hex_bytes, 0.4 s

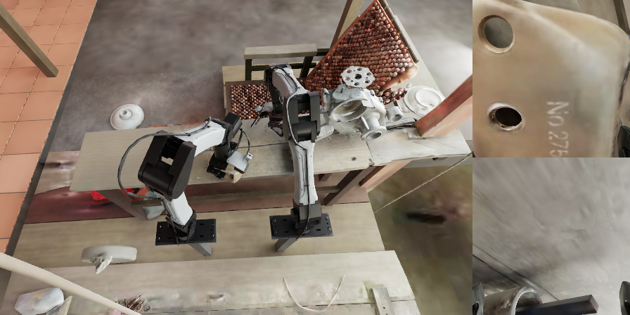R 182 840 583, 29 92 -25, 45 10 89, 98. L -66 852 411, 0 100 0, -37 0 -93, 97. Camera 876, -2 89 46, 100 2 0

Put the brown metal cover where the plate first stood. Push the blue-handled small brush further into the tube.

8027F780280B8017F30027FE7FB8028088017FB000
